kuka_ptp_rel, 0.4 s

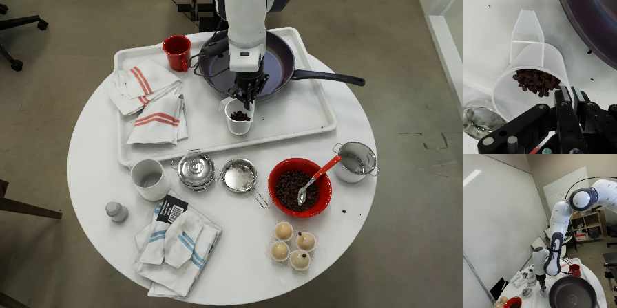R joints -4 44 9 -109 -11 167 -26, 670 70 85, 22 7 -97, -59 80 -8, 5. Camera 1179 8 769, -46 1 -89, 1 100 1

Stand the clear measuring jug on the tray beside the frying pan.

PTP_REL {A1 -0.37, A2 0.08, A3 0.30, A4 0.04, A5 -0.92, A6 -0.01, A7 0.55}
GRIP(0.0)
